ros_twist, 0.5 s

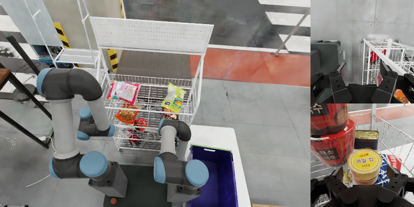R 468 -192 444, 82 -27 -50, -31 -95 0, 85. L 347 406 763, 12 -2 -99, 99 5 12, 64. Camera -196 -40 1943, 57 2 -82, 8 -100 3

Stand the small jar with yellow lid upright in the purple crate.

right_twist: {linear: {x: 0.016, y: -0.006, z: -0.001}, angular: {x: 0.00, y: 0.00, z: 0.00}}
right_gripper: {position: 0.060}
left_twist: {linear: {x: 0.000, y: 0.000, z: 0.000}, angular: {x: 0.00, y: 0.00, z: 0.00}}
left_gripper: {position: 0.063}
